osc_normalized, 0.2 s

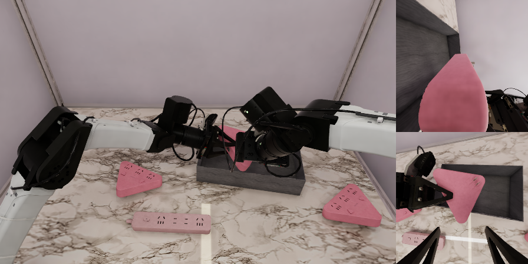R 303 -147 174, 59 15 -80, 2 -99 -16, 78. L 378 -103 129, -3 -96 -27, -12 -26 96, 30. Camera -168 -8 632, 77 0 -64, 1 -100 1

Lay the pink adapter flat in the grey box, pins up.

[0.005, 0.003, -0.008, 0.000, 0.000, 0.000, -0.68, 0.000, 0.000, 0.000, 0.001, 0.003, -0.002, 1.00]
